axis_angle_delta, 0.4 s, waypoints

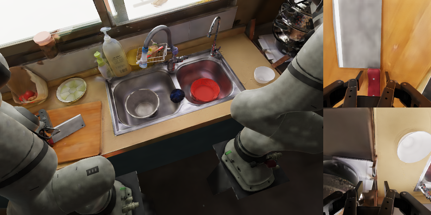R 365 -738 161, 47 1 -88, 4 100 3, 49. L 343 563 34, -2 3 -100, -96 -27 1, 48. Camera -127 33 831, 51 -7 -86, -29 -95 -9

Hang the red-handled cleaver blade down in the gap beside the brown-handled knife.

right position: -0.5 0.2 1.3; rotation: 0.94 0.23 0.24 0.2
left position: 0.0 0.1 -0.2; rotation: -0.46 -0.87 0.15 0.2; gripper: 4.8
